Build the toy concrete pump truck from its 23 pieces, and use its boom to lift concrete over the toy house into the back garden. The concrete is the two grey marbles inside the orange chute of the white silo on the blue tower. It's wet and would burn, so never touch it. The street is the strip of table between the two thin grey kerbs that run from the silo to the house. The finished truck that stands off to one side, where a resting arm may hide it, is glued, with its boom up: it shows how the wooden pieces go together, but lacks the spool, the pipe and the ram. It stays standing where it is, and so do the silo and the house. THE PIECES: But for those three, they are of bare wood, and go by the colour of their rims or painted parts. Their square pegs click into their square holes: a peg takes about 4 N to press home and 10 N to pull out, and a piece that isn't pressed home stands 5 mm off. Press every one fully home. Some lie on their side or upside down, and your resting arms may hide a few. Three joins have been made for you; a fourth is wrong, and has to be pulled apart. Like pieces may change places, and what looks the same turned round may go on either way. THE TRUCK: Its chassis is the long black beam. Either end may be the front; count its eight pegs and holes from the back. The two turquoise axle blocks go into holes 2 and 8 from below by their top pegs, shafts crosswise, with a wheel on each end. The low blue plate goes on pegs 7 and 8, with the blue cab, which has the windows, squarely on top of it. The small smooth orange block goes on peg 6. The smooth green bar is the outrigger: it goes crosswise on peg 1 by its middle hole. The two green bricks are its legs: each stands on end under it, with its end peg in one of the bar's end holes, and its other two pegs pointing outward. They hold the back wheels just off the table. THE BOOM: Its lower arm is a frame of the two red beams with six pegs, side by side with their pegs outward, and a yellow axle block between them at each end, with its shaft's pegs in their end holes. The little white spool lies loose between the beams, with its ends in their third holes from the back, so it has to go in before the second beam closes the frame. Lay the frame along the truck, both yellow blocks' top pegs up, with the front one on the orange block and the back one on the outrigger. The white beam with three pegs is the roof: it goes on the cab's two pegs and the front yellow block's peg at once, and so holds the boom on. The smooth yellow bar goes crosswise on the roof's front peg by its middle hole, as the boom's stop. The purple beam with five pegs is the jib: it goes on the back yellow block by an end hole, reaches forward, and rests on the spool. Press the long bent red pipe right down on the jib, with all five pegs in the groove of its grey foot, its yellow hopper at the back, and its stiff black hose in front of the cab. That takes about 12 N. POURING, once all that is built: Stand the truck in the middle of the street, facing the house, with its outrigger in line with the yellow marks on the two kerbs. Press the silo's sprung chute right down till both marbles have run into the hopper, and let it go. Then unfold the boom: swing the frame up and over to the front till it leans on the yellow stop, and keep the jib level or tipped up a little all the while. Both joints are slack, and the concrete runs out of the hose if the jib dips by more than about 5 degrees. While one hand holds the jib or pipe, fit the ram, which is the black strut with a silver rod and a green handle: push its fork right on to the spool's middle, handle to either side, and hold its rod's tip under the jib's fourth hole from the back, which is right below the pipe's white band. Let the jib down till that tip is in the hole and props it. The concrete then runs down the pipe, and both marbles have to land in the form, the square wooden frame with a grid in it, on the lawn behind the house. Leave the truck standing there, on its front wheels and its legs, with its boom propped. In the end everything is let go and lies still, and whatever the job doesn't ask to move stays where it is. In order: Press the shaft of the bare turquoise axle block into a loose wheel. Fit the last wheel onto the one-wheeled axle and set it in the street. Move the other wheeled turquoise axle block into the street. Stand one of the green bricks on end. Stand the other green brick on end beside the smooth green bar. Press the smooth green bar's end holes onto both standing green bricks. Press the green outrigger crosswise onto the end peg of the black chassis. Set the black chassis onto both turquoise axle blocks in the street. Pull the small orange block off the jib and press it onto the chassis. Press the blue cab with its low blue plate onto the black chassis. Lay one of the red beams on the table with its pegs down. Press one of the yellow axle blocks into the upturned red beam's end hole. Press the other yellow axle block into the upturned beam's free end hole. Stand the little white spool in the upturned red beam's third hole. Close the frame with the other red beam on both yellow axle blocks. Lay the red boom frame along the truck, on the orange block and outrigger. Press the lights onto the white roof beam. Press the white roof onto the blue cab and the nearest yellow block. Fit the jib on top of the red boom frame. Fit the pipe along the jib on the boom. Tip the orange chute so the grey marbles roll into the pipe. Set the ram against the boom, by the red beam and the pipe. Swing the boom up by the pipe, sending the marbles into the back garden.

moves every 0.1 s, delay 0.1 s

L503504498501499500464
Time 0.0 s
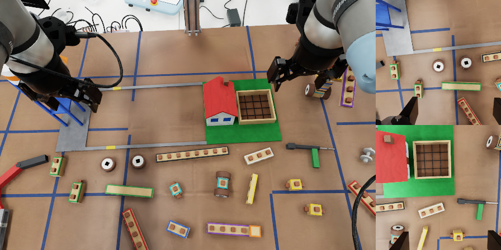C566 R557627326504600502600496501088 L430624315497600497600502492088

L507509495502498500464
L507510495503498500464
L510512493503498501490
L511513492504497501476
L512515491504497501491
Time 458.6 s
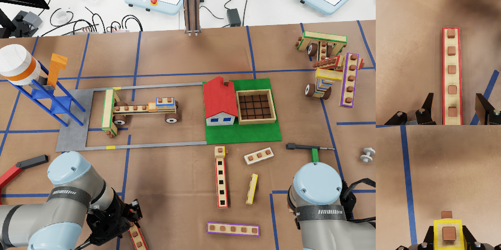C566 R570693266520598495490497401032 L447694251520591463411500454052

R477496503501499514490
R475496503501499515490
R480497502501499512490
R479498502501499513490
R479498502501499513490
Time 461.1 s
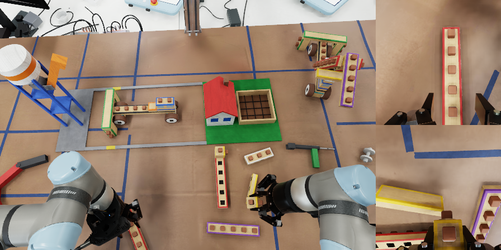C566 R537692269453588499497498400032 L447694251520591463411500454052

R477499501500499514490
R475499502501499515490
R479499501501499513490
R480499501501500513490
R481500501501500512490
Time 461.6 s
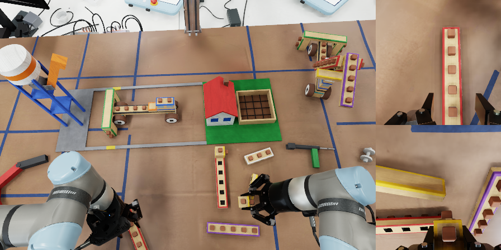C566 R530691269441581499498498400032 L447694251520591463411500454052

R481500501500500512490
R481500501500499512490
R482499501500499511490
R484499501500499510490
R488499501500499508490
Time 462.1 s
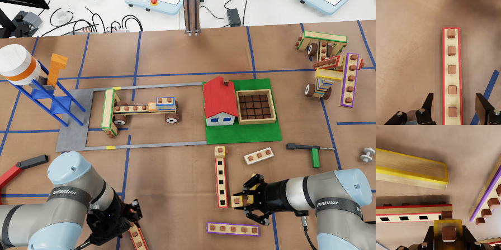C566 R525691270432573499499498400032 L447694251520591463411500454052

R489499501501500507490
R490500501501500507490
R490500501501500506490
R490500501500500506490
R490500501500500506490
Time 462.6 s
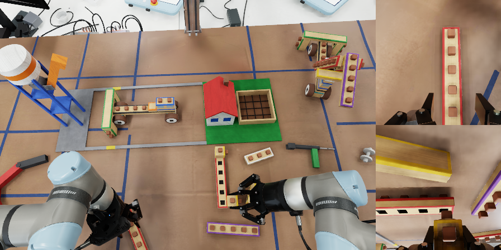C566 R521691270426568500500499400032 L447694251520591463411500454052

R491499501500500505490
R492499500500499505490
R492499500500499504490
R493500500500499504490
R494500500500500504490
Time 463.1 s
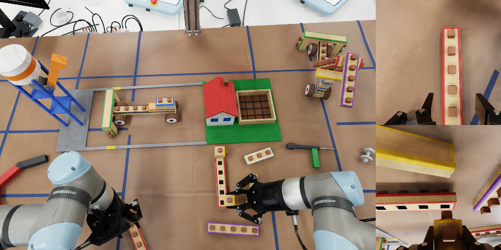C566 R519691270423564499500499400032 L447694251520591463411500454052

R494500500500500504490
R495500500500500503490
R495500500500500503490
R496499500
R495499500501500503490
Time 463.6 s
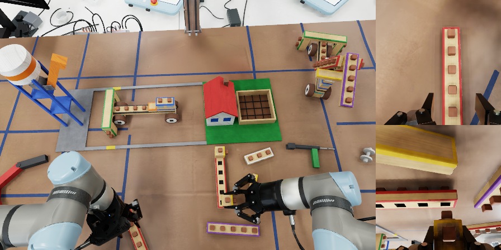C566 R517691271421561499500499400032 L447694251520591463411500454052

R495499500
R495500500500499503490
R495500500500499503490
R495500500500499503490
R495499500
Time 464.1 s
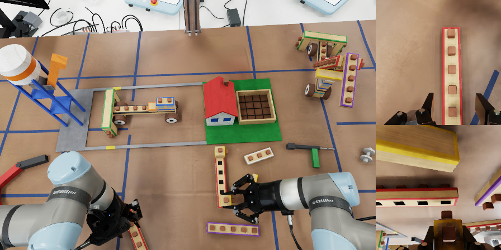C566 R516691271419559499500500400032 L447694251520591463411500454052

R496499500
R498499501
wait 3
R499501500
R499503500500501501490
R499506499
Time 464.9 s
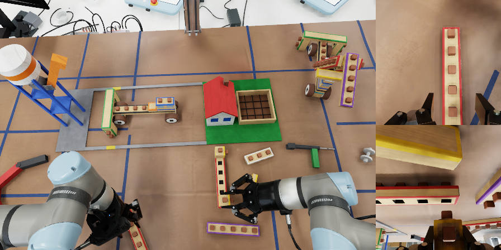C566 R515691271418558499501500400032 L447694251520591463411500454052

R499508499
R500508498
R500508499
R500508499
R500506499
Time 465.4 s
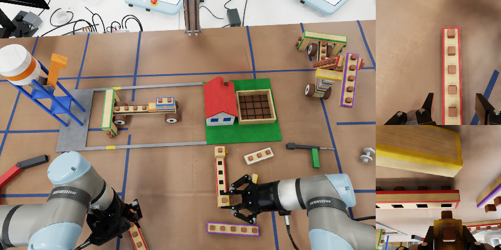C566 R515693271418557500500500400032 L447694251520591463411500454052

R500506499
R500505499
R500505499
R500505499
R500504500
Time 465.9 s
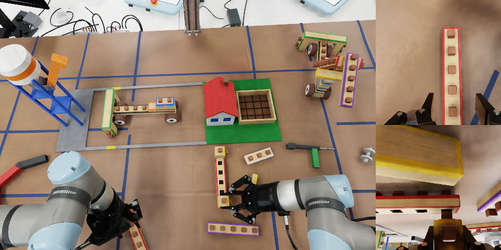C566 R515694271418557500500500400032 L447694251520591463411500454052

R500504500
R500504500
R500504499
R500503499
R500503499
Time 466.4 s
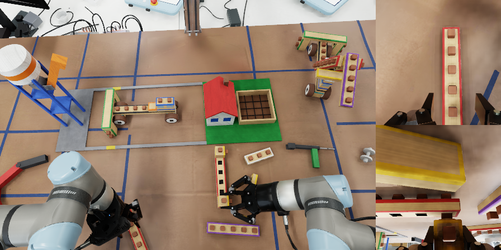C566 R515696271418557500500500400032 L447694251520591463411500454052

R500504499
R500504499
R500504499
R500504499
R500504499
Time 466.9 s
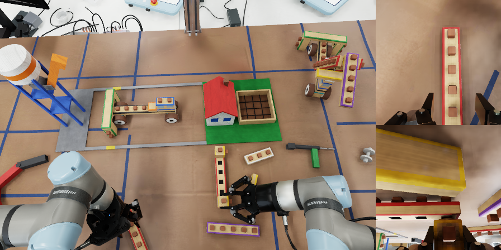C566 R515697271418557500500500400032 L447694251520591463411500454052

R500503499
R500503499
R500502499
hold
hold
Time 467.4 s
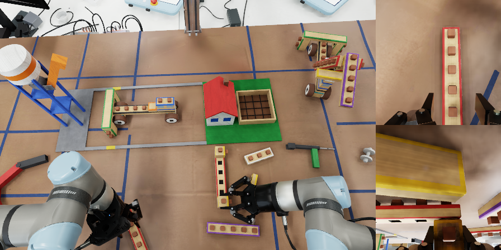C566 R515697271418557500500500400032 L447694251520591463411500454052

R500500500
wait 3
R500500500500500500516
R500500500500500500516
R500500500500500500516
R500500500500500500516
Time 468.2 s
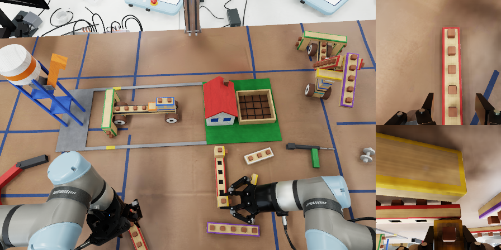C566 R515697271418557500500500400033 L447694251520591463411500454052

R500500500500500500513
hold
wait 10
R504497500
R508494500
R519488501
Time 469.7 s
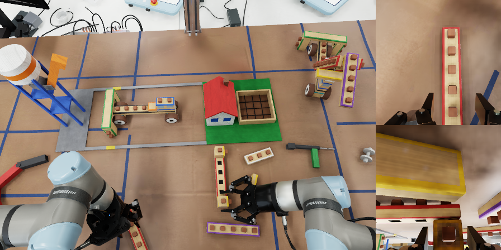C566 R515697271418557500500500400048 L447694251520591463411500454052

R529483502501500499500
R531485503502499497500
R531488504503498496500
R528491505503497494500
R527494505504497494500
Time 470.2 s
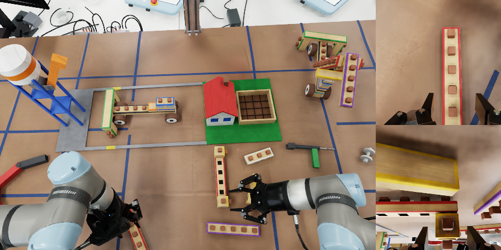C566 R522693271419558500501501400047 L447694251520591463411500454052

R526495506504497493500
R525497506504496493500
R525499507505496492500
R525500507505496491500
R525501507505496491500
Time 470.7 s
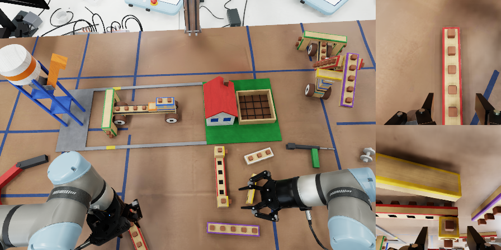C566 R530692272423564499505505400047 L447694251520591463411500454052

R525501508505496491500
R525501508505496491500
R525501508505495491500
R525501508505495491500
R525501508505495491500
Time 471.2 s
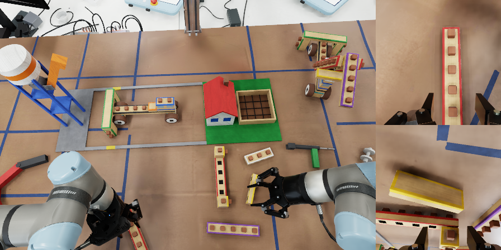C566 R537693274430571499510509401047 L447694251520591463411500454052

R525501508505496491500
R525501508505496491500
R525500508505496491500
R525500508505496491500
R525500508505496491500
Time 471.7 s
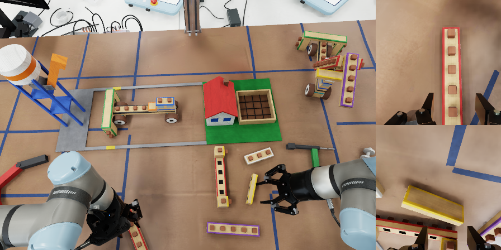C566 R544693276437577499516512402047 L447694251520591463411500454052

R525501508506495491500
R525501508506495490500
R525501508506495490500
R525501508505496491500
R525501508505496491500
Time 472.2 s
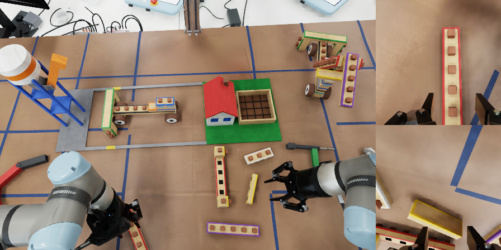C566 R552693278445583501522516404047 L447694251520591463411500454052

R525501508505496491500
R525501508505496491500
R525500508505496491500
R525500508505495491500
R525500508505495491500
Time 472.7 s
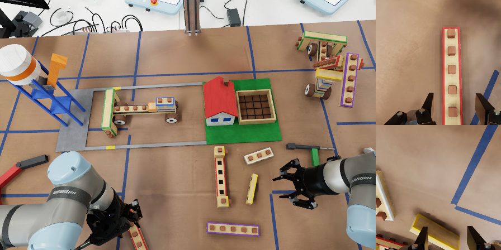C566 R559694280453588503528518406047 L447694251520591463411500454052

R525500508505495491500
R525501508506496491500
R526501508506496491500
R526501508506496490500
R525501507505496490500
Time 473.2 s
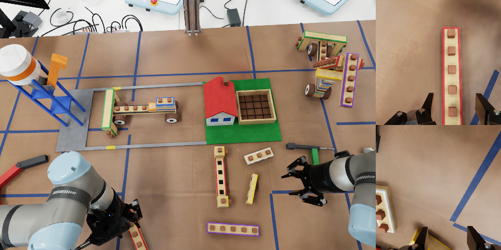C566 R566694283461592505534520408047 L447694251520591463411500454052

R524501507505496491500
R524501507505496491500
R524501507505495491500
R525501507505495491500
R525501507505495491500
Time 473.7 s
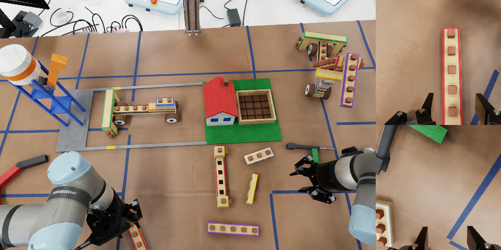C566 R574694285470595509540521411047 L447694251520591463411500454052

R525501507505496491500
R525501507505496491500
R525501506505496491500
R524502506505496491500
R524502506505496491500
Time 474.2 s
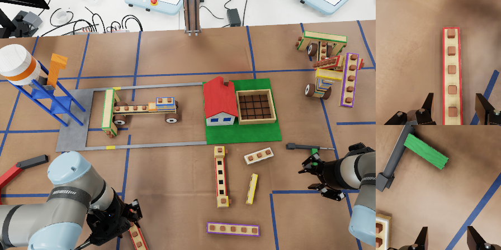C566 R581694287479597512547521414047 L447694251520591463411500454052

R524502507505496491500
R525502507504495491500
R524501507504495491500
R525501507504495491500
R525501507505496491500
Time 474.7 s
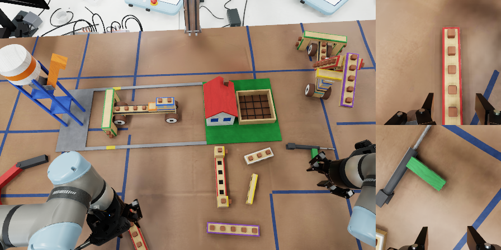C566 R589694289487598516553521418047 L447694251520591463411500454052

R525501506505496491500
R525501506505496491500
R525502506505496491500
R524502506505496491500
R524502507505496491500
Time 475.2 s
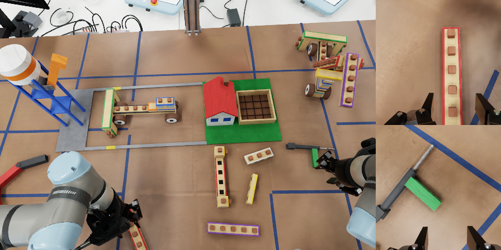C566 R596695291496598521558519421047 L447694251520591463411500454052

R524501507505496491500
R524501507505495491500
R525501507505495491500
R525501506505495491500
R524501506504496491500
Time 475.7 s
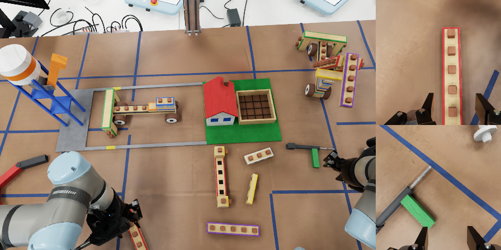C566 R603695293504596526564517425047 L447694251520591463411500454052

R524501506504496491500
R524501506504496491500
R524501507505496491500
R525501507505496491500
R525501507505496491500
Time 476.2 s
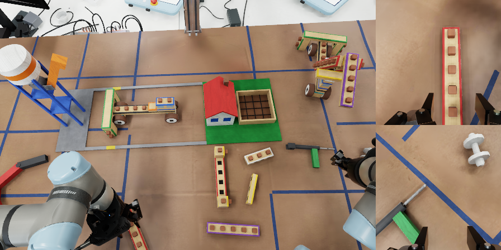C566 R611695295512594531569514429047 L447694251520591463411500454052

R524501506505496491500
R524501506505495491500
R524501506505495491500
R524501506505495491500
R524501507505496491500
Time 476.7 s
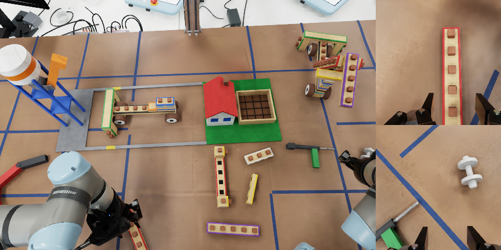C566 R618695297519591536573511433047 L447694251520591463411500454052

R523501507505496491500
R522501506504496492500
R518501505503497493500
R516501504503497494500
R515501504503497494500
